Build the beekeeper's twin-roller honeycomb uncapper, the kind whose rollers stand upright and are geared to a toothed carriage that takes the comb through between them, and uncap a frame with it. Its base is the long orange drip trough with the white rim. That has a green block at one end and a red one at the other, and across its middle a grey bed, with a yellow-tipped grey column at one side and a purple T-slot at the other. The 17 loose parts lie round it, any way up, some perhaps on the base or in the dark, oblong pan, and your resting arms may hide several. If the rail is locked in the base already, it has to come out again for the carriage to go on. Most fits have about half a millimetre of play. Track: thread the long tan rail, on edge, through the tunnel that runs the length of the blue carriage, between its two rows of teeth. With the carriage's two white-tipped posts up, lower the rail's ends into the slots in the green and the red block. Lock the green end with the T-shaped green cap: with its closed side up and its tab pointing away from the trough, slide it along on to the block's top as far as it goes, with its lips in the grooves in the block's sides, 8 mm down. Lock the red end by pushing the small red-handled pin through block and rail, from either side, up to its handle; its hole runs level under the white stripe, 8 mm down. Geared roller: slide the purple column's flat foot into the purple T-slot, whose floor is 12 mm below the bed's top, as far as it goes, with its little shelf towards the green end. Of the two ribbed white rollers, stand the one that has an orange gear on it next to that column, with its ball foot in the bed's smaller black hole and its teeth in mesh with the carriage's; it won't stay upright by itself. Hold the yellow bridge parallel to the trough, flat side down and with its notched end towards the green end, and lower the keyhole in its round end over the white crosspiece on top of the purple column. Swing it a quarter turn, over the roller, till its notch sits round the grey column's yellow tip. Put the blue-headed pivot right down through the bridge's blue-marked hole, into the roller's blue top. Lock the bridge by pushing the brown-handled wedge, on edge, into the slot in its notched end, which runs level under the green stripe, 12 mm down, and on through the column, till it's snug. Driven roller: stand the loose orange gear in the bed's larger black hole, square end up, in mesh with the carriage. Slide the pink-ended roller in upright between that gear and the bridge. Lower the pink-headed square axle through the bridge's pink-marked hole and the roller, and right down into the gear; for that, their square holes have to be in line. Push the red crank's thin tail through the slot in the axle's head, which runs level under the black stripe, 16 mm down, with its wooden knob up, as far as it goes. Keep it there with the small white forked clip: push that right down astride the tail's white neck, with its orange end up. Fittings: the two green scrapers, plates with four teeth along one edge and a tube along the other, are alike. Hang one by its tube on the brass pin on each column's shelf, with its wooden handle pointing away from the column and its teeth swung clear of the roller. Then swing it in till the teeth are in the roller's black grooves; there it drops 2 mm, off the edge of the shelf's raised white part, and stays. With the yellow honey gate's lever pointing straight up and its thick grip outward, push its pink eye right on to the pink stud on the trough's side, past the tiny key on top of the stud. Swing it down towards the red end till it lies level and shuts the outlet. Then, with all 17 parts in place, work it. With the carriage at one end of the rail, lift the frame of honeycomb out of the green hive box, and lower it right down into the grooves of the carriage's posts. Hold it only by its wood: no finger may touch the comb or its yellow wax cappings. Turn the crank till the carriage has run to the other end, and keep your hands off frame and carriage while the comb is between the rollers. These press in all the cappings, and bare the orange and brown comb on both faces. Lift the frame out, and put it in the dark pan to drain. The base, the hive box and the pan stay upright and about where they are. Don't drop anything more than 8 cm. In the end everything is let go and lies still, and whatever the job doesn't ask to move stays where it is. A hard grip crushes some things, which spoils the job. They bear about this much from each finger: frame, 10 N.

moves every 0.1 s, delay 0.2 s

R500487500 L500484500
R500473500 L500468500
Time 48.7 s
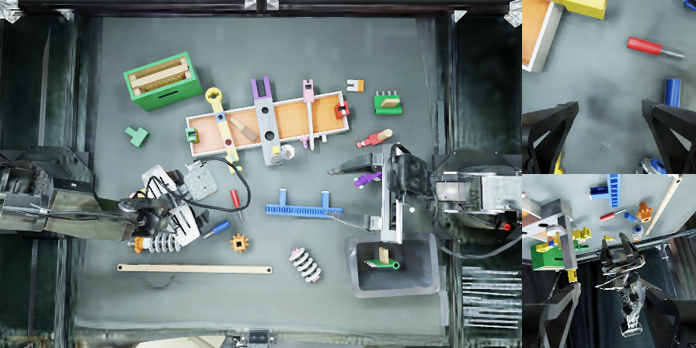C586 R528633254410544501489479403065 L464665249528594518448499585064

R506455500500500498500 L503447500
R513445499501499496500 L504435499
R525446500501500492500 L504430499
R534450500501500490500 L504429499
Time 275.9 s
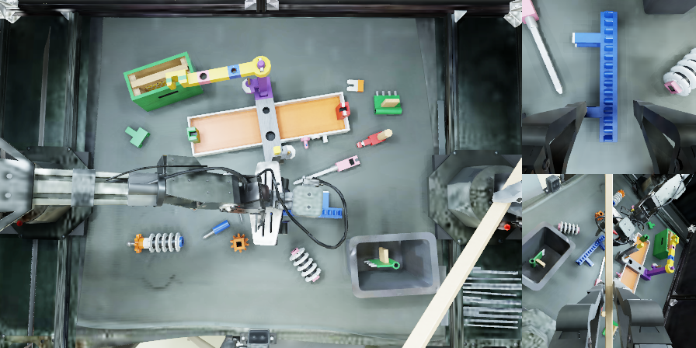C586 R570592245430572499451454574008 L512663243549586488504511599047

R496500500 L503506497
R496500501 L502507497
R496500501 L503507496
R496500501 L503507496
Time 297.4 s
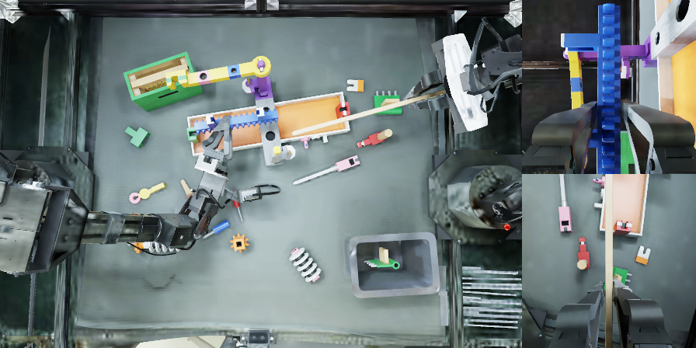C586 R567644294469595501477492597008 L481653288535498594502400497021

R499518508496505498493
R497518507496505498493
R497515506497504499493
R497510505
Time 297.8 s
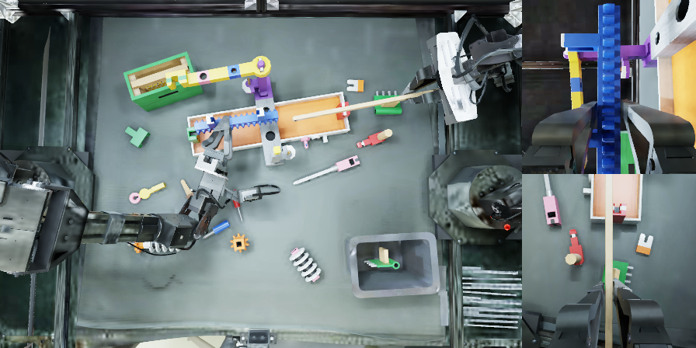C586 R568651297472596497484498599008 L481653288535498594502400497021

R495505503
R493501501
R491499500
R490499500
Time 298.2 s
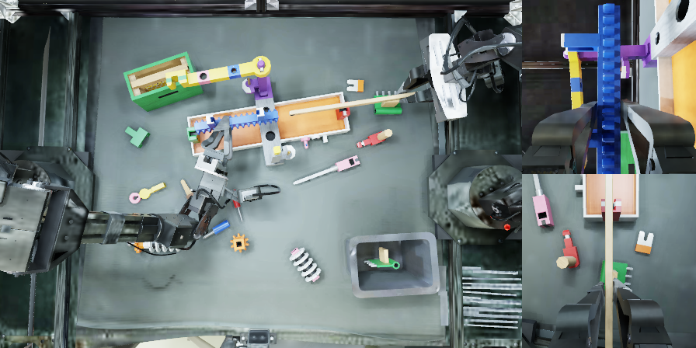C586 R567654298472596496486500599008 L481653288535498594502400497021

R490498501
R490497502
R492496503
R494496503
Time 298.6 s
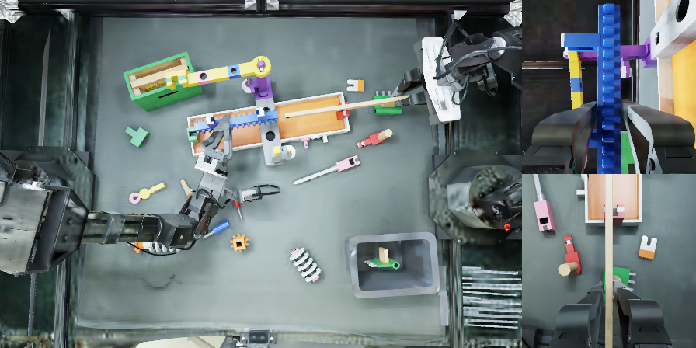C586 R564655297473596495486501599008 L481653288535498594502400497021

R496495504
R497495504
R497496504
R497496504
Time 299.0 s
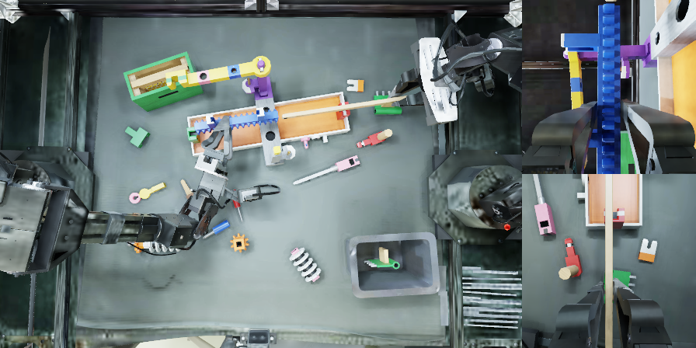C586 R564655297473596495486501599008 L481653288535498594502400497021

R497496504
R497496504
R497496504
R498497503
R499498502
R499498501
hold
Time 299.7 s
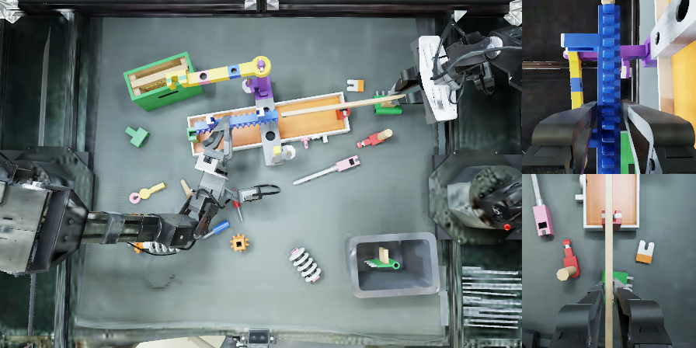C586 R563654298472596496485500599008 L481653288535498594502400497021

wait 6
R498499500500500500493
R497500499499500499493
R496500499
R496500499498500499493
R498502499
R500502499
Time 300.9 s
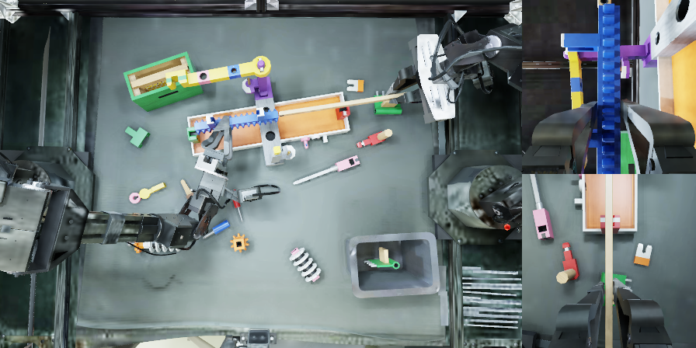C586 R561653298472596496486500599008 L481653288535498594502400497021

R500502499
R500502499
R500502500
R500502499
R500502499
R500502499
R500502499
R500502499
R500502499
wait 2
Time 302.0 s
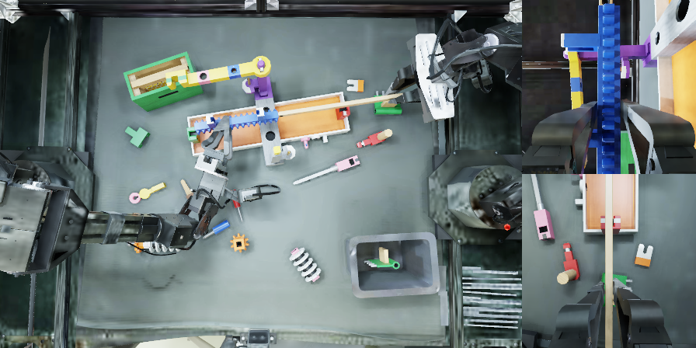C586 R561653297473596495485501599008 L481653288535498594502400497021

hold
R499501499
R497501499
R497501499
R496501499
R497500499
R498500500
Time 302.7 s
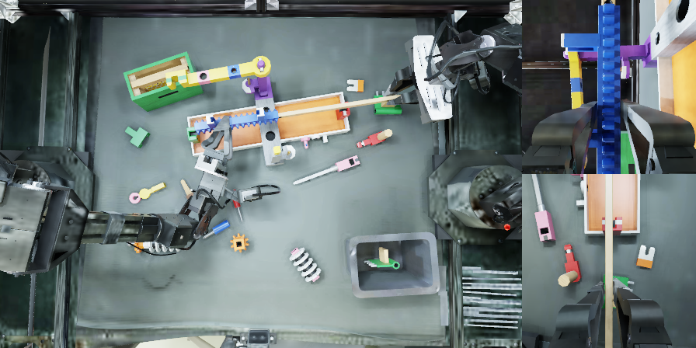C586 R561654297473596494486502599008 L481653288535498594502400497021

hold
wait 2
R496499500
R494500499
R492499499
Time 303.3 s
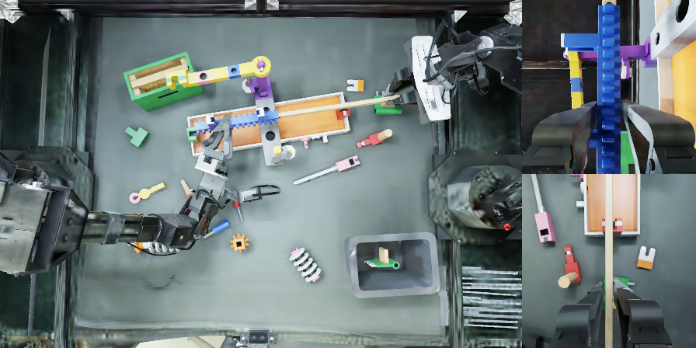C586 R560654297473596495486502599008 L481653288535498594502400497021

R492499499
R492499499
R493500499
R492500499
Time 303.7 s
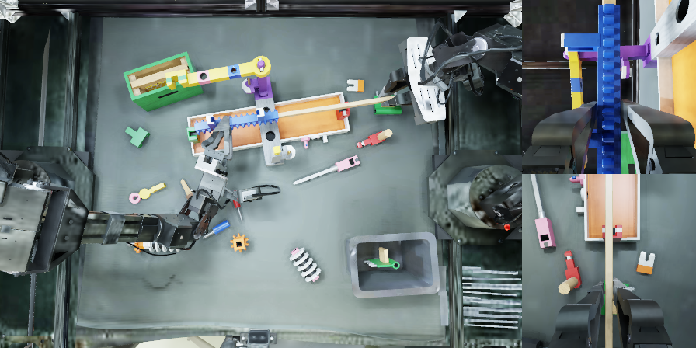C586 R557654296473596495486502599008 L481653288535498594502400497021

R491499499
R492499499
R493499499
R492499499
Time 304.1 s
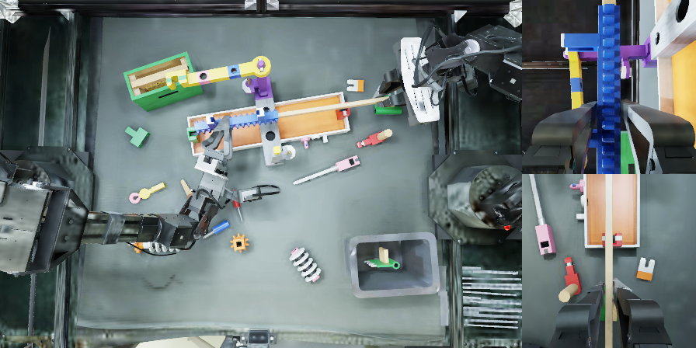C586 R555654296473596495486502599008 L481653288535498594502400497021

R493500499
R493500499
R493500499
R493500499
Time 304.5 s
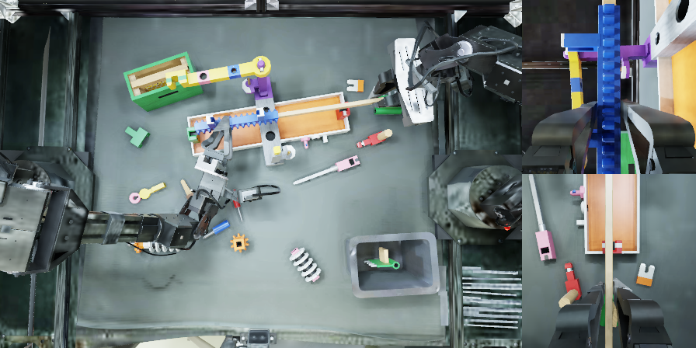C586 R552654296473596495486502599008 L481653288535498594502400497021

R492500498
R492500499
R493499499
R493499499
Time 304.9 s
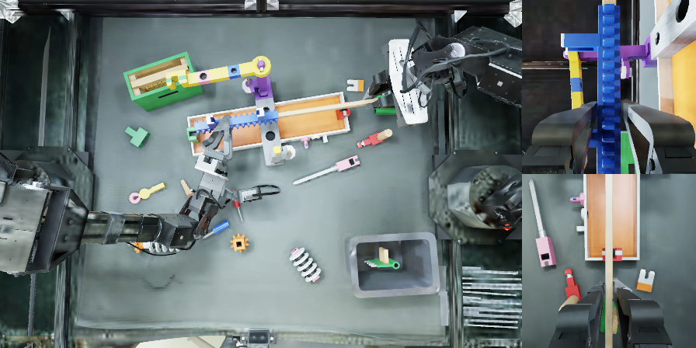C586 R549654295473596494486502599008 L481653288535498594502400497021

R493499499
R493500499
R493500499
R492499499
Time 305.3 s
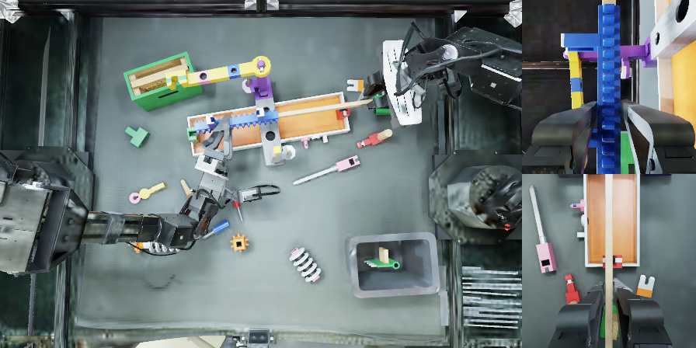C586 R547653295473596494486502599008 L481653288535498594502400497021

R493499499
R493499500
R492499499
R493499499
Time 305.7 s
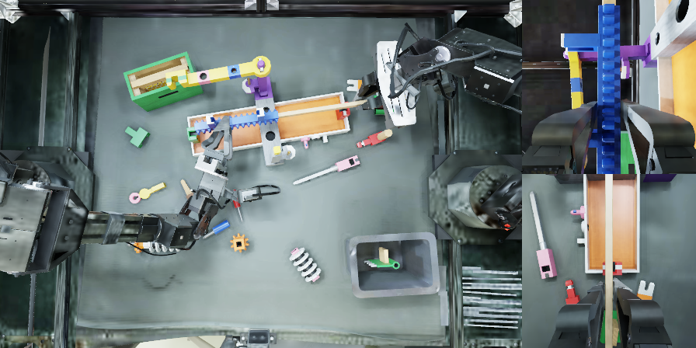C586 R545653294473596494486502599008 L481653288535498594502400497021

R493499499
R492499499
R493499499
R492498500
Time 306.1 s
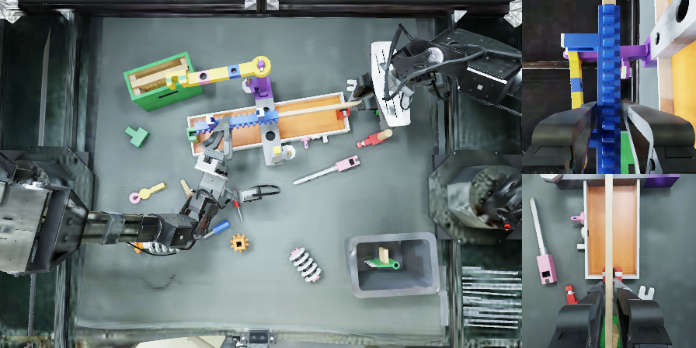C586 R542653294473596494486502599008 L481653288535498594502400497021

R492499499
R492498499
R493499499
R492499499
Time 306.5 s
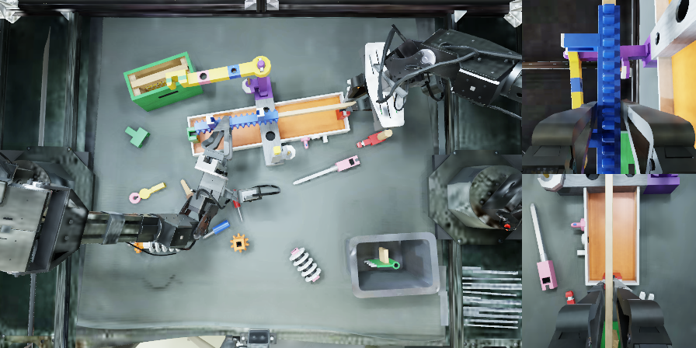C586 R539653294473596494486502599008 L481653288535498594502400497021

R493498499
R492498499
R491498499
R492498499
